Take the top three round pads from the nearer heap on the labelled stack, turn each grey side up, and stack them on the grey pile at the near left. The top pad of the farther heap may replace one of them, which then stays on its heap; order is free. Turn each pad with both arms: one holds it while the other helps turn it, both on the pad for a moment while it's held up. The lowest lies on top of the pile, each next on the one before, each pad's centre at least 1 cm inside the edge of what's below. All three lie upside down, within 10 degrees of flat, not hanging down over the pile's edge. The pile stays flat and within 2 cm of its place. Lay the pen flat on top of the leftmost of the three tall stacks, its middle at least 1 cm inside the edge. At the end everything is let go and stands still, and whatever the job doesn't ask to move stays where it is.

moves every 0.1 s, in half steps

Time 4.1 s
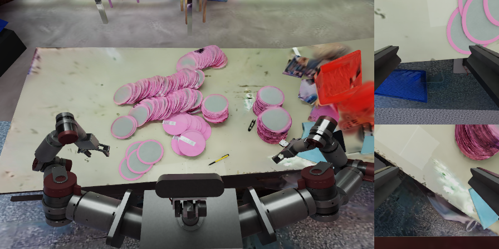C559 R617771376500595531574479565083e664727339 L385770367503600500600497503082e346723340

R474506501500510507500 L512496504498494499500
R449514501496518515500 L528492509495488496500
R409524503495528524490 L548488516494482495494e514468534
R384532504494538531490e446532534 L563486520491478496494e518458539
R369532503494538534486e447532527 L565482524489476494491
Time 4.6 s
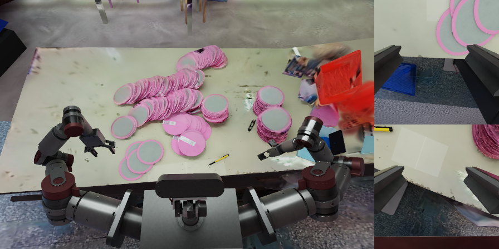C559 R598776376489595529591498542073e654734344 L395768370507600494598495519077e350718345

R375530505494538534493 L566480525490474493494
R371532504494538534489 L567480524490474493492
R373534501494538534493 L569482522490476493494e529466535
R372534500494538534489 L569482522489476494491e527464531
R373534498494540534493 L563480523489474494494
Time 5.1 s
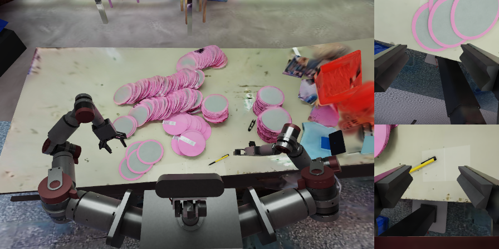C559 R566784379471590534596529504057e639747343 L411764375515598486590492544065e359713354

R381532494496540535490 L567482521490476493492
R390530492500540536494 L567482521490476493494
R408526485506540538493 L567482521489474494491
R420524479511540539495 L567482521489474494494
R428524475512540537493 L570482521489476494492
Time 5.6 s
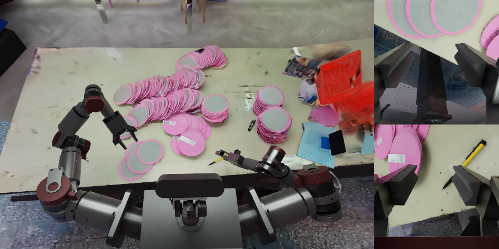C559 R542789379459574553574561472046e629760324 L428761381525595481576493565054e369710360

R428524472512540537500 L568482520489474494494
R428522472511540539494 L567482521492474494491
R428524472510540536500 L567482521492476494494
R427522474512540534494 L567482521489476494492
R424520474512538537500e417496368 L567482521489474494494
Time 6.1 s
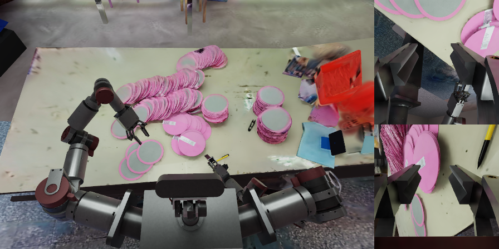C559 R525794375462552577532585458037e619767294 L445757386535591479557497582042e378707364

R433524492509528527500e423494416 L561484519492476494493
R444530507506518515500 L553486516492480494495
R463522522504510508500 L537488511495486496500
R476514522 L527492508497492498500
R487506513 L514494505
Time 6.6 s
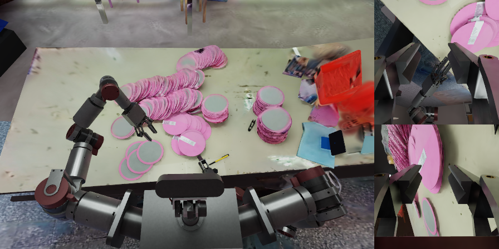C559 R515800378466544583517590459036e607766285 L455754389541589479545500589037e383706366

R495502504 L504496501
hold
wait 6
R498508509
R495516519
R494520528502500501494
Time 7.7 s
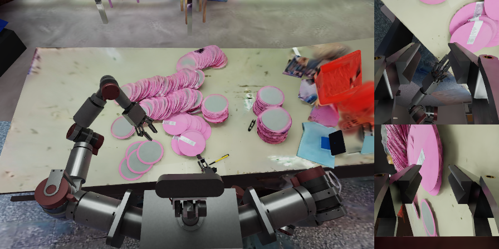C559 R514802380466544583517590459035e606766288 L455754389541589479545500589037e383706366

R493522532502500501494
R493518525
R495510516
R497504508
hold
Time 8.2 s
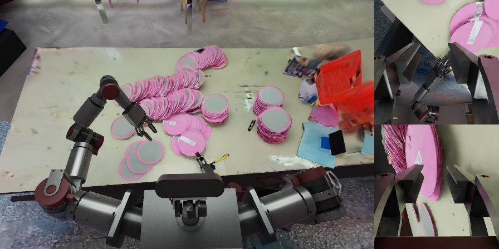C559 R513805385466544583517590459031e604767291 L455754389541589479545500589037e383706366

hold
hold
R497504510500500500494
R493510520500500500494
R493506515500500500493
R495502506
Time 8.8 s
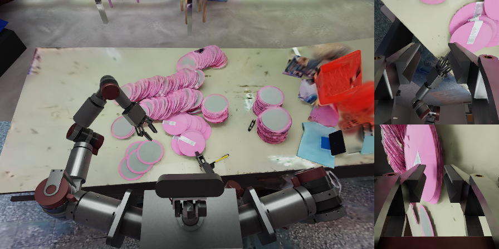C559 R512807388466544583517590459023e603767293 L455754389541589479545500589037e383706366

R499500502500500500481
R500500500500500500483
R500500500500500500491
hold
hold
hold
R500500500500500500505
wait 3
R501496496500500500490
